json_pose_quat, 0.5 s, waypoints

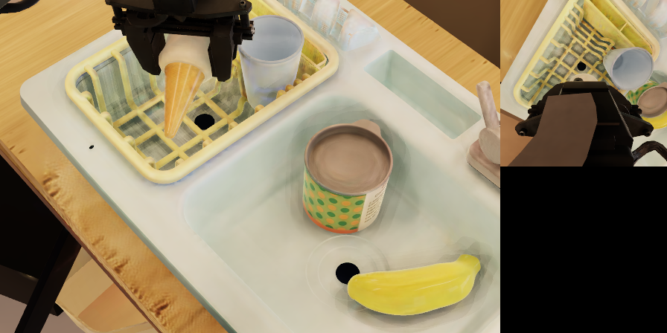R 282 142 96, 7 -6 -100, 66 -75 9, 41. Camera 73 -207 528, 35 46 -82, 79 -61 0
{"arm": {"position": [0.282, 0.142, 0.096], "rotation": [0.040, 0.934, 0.353, 0.023], "gripper": 0.041}}

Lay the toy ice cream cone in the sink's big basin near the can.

{"arm": {"position": [0.275, 0.078, 0.104], "rotation": [0.001, 0.994, 0.093, 0.059], "gripper": 0.027}}
